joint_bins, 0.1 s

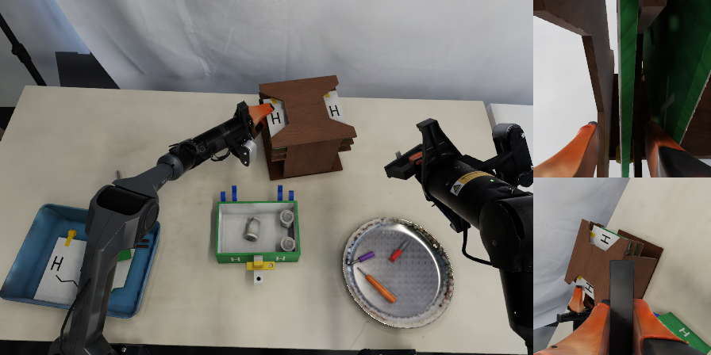R joints 7 67 -82 -4 68 72, 292 -250 398, 71 6 -70, -60 -46 -65, 14. L joints -18 147 -101 50 -55 55, 566 -16 146, 57 -82 2, 5 0 -100, 28. Camera 7 -12 878, 46 -1 -89, 3 -100 2

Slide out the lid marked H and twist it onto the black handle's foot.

128 128 128 128 128 128 0 128 128 128 128 128 128 72
